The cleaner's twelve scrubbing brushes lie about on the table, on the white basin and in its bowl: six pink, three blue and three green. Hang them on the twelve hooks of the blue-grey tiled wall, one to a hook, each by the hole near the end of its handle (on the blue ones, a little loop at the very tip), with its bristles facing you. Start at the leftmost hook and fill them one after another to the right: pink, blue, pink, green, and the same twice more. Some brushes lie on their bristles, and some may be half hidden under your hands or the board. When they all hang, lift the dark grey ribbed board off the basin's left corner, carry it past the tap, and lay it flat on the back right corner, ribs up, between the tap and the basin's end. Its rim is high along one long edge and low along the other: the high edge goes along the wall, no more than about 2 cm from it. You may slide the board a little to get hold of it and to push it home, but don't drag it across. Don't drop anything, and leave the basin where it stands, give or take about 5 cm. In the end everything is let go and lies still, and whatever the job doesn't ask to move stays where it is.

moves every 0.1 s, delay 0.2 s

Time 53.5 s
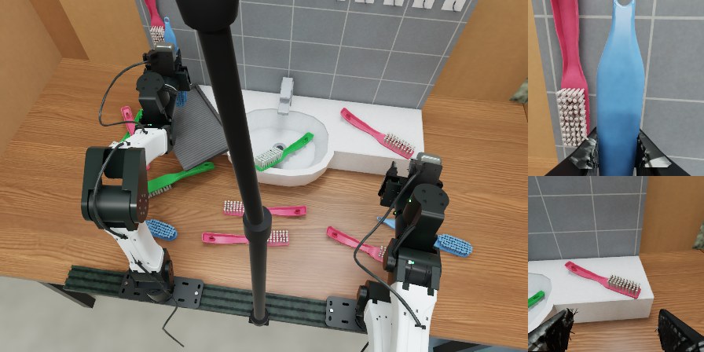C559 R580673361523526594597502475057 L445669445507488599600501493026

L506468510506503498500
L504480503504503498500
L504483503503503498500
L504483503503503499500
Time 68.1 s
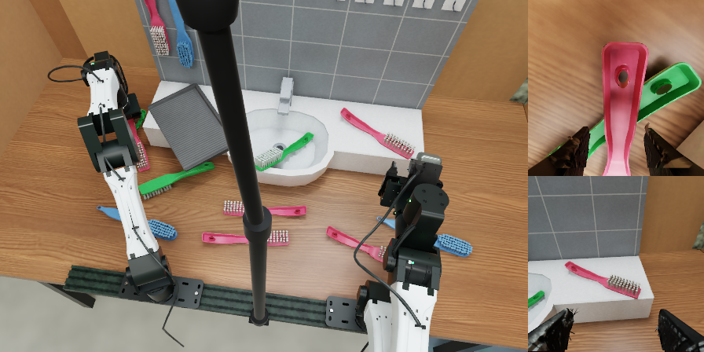C559 R580673361523525594597502475057 L398737437493599515593501537044

L501511500
L501512501
L501515501
L502518500
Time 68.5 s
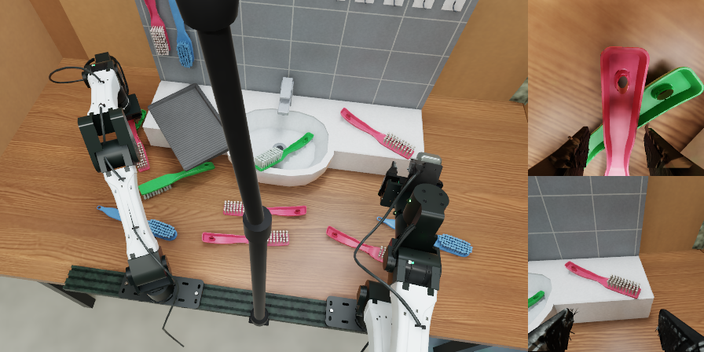C559 R580673361523525594597502475057 L397738438493598516593501537044

L502517499
L502513498
L501510498
L501508499499500500495
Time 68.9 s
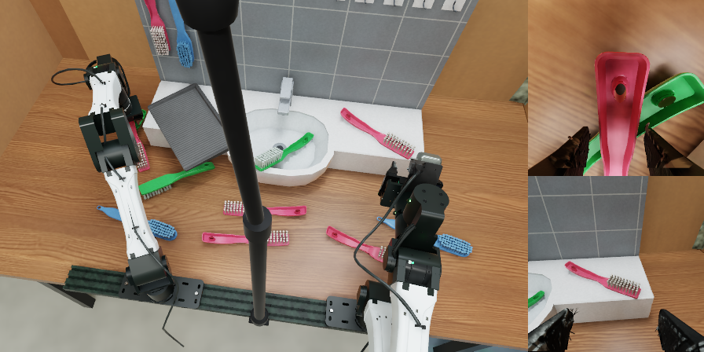C559 R580673361523525594597502475057 L398741438493598516593501537044

L501508499499500500495
L501506498498500500492
L500504499499500500492
L500503500499500500492
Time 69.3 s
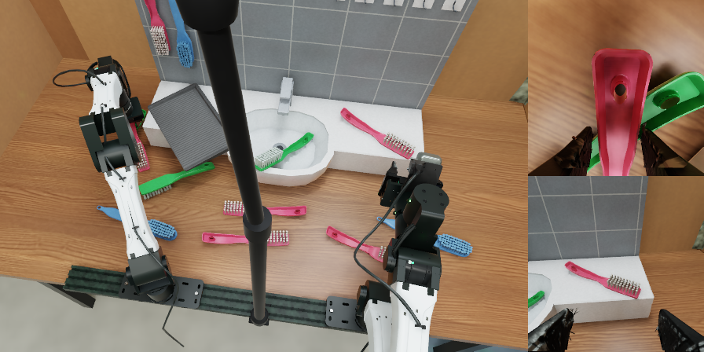C559 R580673361523525594597502475057 L398742438493599515593501537038

L500503500499500500492
L498502500500500500492
L498502499500500500492
L498502499500500500495
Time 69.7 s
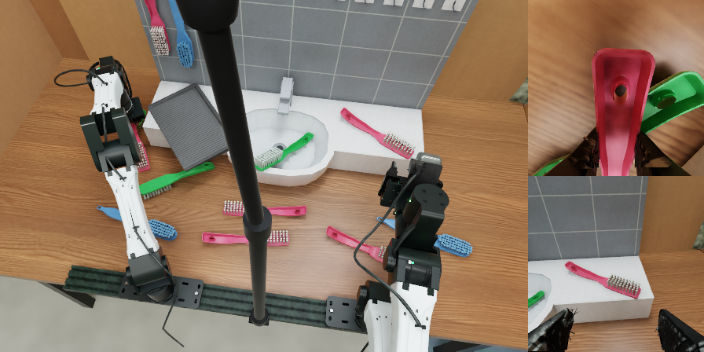C559 R580673361523525594597502475057 L398742438493599515593501537027

L499502500499500500495
L500502500499500500506
hold
L499502499
